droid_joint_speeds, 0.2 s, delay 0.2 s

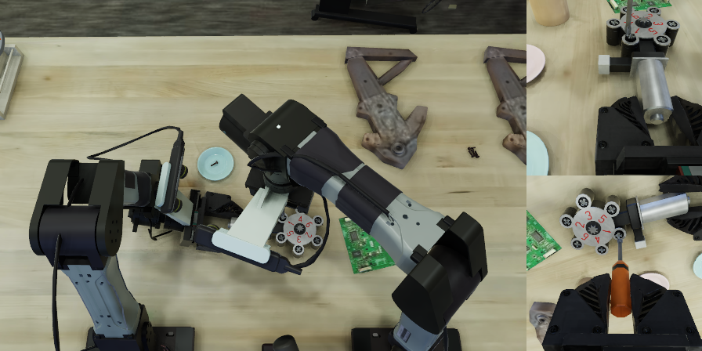R joints 45 105 98 -84 2 -115, 249 -19 136, 2 -3 -100, 34 94 -2, 20. L joints -1 114 42 -31 72 103, 229 65 14, -8 -95 -30, -100 8 1, 29. Camera -14 7 893, 38 1 -93, 1 -100 -1

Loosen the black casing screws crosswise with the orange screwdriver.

[-0.02, -0.12, -0.15, -0.02, 0.01, 1.45, 1.00, 0.00, 0.00, 0.00, 0.00, 0.00, 0.00, 1.00]
